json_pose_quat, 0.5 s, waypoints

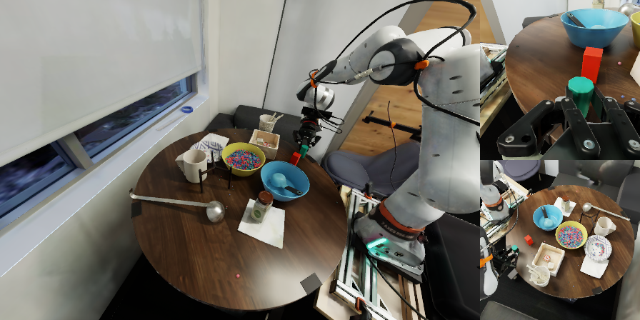R 377 -138 48, -27 89 -36, 96 27 -5, 30. Camera 312 572 468, 38 -66 -65, -81 -57 12
{"arm": {"position": [0.377, -0.138, 0.048], "rotation": [0.461, -0.510, -0.649, -0.326], "gripper": 0.030}}

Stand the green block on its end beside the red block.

{"arm": {"position": [0.387, -0.132, 0.056], "rotation": [0.456, -0.499, -0.649, -0.350], "gripper": 0.000}}
